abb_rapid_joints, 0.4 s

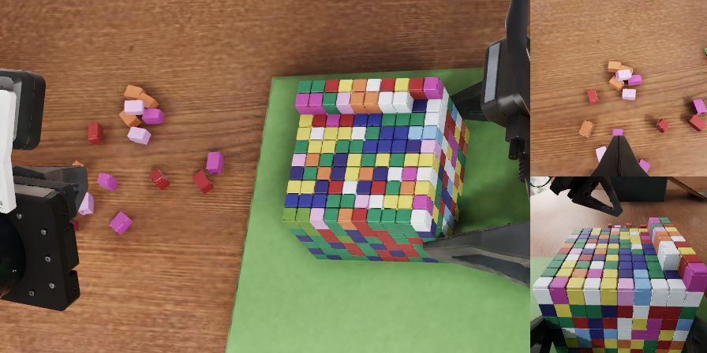R joints 15 135 48 58 -74 -28, 326 10 28, -2 99 -14, 100 2 0, 81. L joints 2 81 15 23 5 6, 313 242 42, 74 -8 -67, -11 -99 -1, 0. Camera 25 -203 698, 37 41 -83, 18 -91 -37
T_ROB_R: MoveAbsJ [15.4,134.8,47.9,57.8,-74.1,-28.3], vmax, fine, tool0;
T_ROB_R: g_MoveTo 80.6;
T_ROB_L: MoveAbsJ [1.6,81.1,15.4,23.4,5.5,5.9], vmax, fine, tool0;
T_ROB_L: g_MoveTo 0.0;

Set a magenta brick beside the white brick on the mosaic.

T_ROB_R: g_MoveTo 78.4;
T_ROB_L: MoveAbsJ [2.2,84.2,16.7,24.8,6.6,7.0], vmax, fine, tool0;
T_ROB_L: g_MoveTo 18.0;
